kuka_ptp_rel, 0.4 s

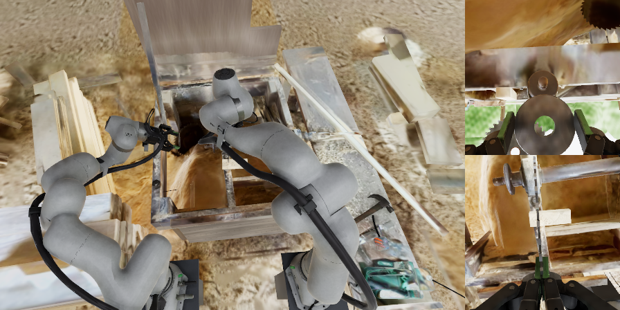R joints 60 16 -34 -98 10 110 28, 544 -1 282, -2 -1 -100, -5 -100 1, 4. L joints 62 64 -61 -102 2 130 -77, 645 257 92, 4 -79 -61, 100 6 0, 77. Camera -89 15 1230, 49 -3 -87, -7 -100 -1

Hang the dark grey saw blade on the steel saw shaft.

R: PTP_REL {A1 -3.07, A2 5.16, A3 5.35, A4 7.53, A5 0.74, A6 -1.24, A7 1.67}
R: GRIP(0.0)
L: GRIP(37.7)
